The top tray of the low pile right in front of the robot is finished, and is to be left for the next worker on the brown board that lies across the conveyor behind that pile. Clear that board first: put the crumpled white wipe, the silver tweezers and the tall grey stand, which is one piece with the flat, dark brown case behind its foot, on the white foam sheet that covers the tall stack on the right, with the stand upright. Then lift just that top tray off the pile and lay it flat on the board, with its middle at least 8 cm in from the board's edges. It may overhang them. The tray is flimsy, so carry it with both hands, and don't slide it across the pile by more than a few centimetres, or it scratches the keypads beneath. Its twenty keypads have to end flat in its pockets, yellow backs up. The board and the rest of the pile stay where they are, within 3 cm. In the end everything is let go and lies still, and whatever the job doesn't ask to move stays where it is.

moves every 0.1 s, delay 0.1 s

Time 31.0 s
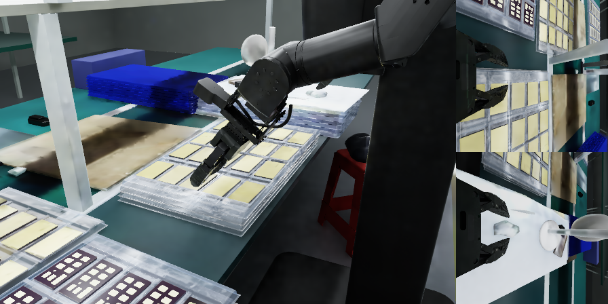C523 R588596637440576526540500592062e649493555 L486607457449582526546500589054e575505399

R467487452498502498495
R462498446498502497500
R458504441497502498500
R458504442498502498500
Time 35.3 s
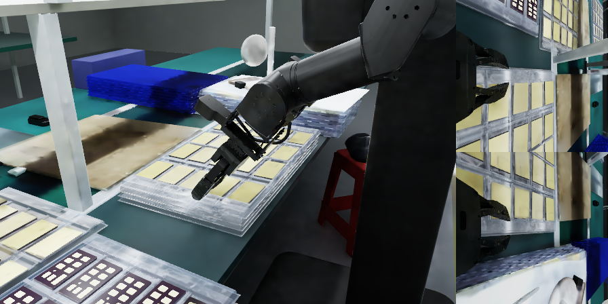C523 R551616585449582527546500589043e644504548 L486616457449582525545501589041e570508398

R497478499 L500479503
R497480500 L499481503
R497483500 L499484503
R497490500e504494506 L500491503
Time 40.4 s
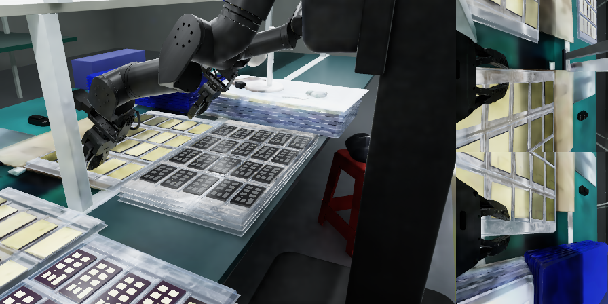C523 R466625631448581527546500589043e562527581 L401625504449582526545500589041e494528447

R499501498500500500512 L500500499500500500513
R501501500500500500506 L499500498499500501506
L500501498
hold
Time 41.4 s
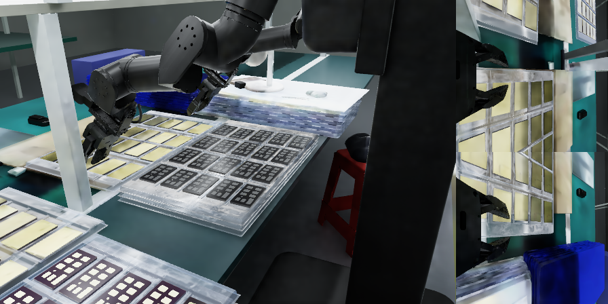C523 R466619629448581526545500589055e567528580 L403620503449582525546501589053e497529443

R529466490 L526465487
R531471488 L527470486
R529479489 L525477487
R524482491 L520480488
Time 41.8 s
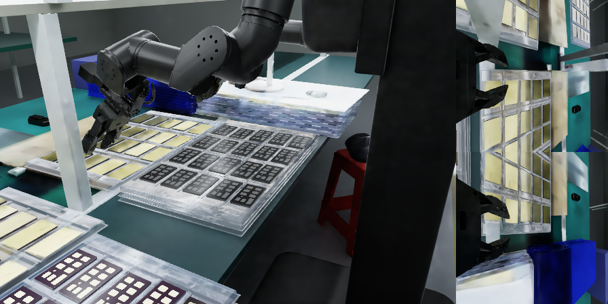C523 R478604624448581526545500589055e583530579 L414605498449582526546501589053e506532432

R518487494 L514485492
R513490496 L510489493
R507495498 L505494496
R503498500 L501498498
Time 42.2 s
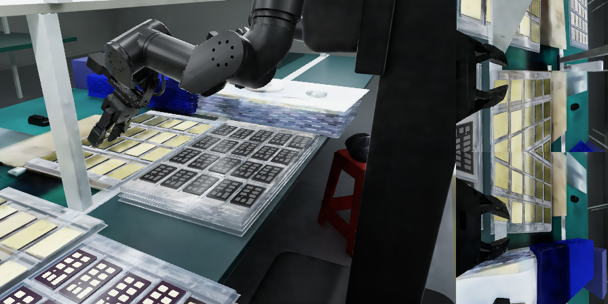C523 R483601622448581526545500589055e589530577 L419601496449582526546500589053e510533428

hold
hold
hold
hold
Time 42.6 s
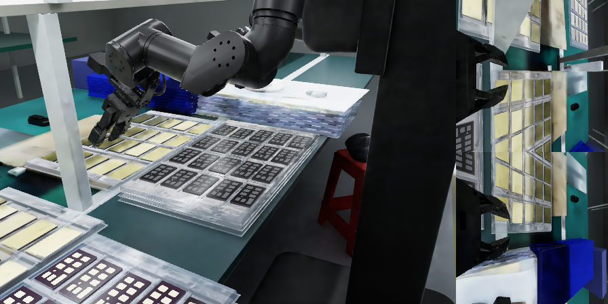C523 R483600622448581526545500589055e589530577 L419601496449582526546500589053e511533428

hold
hold
hold
hold
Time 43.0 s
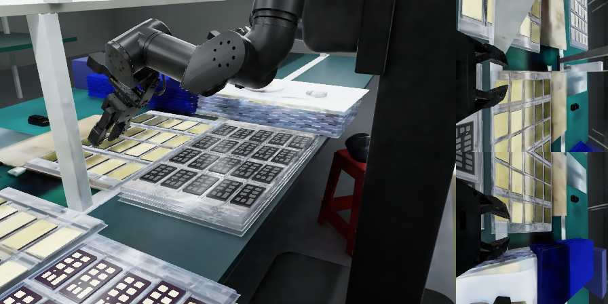C523 R483600622448581526545500589055e589530577 L419601495449582526546500589053e511533428

hold
hold
hold
hold
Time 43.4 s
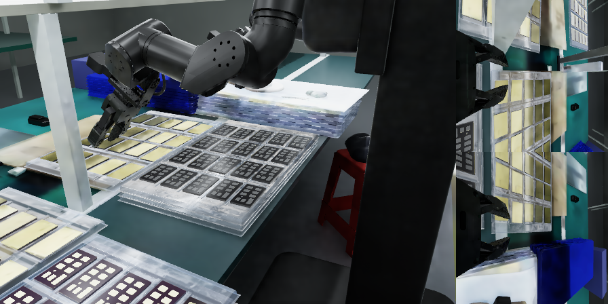C523 R483600622448581526545500589055e589530577 L419601495449582526546500589053e511533428

done
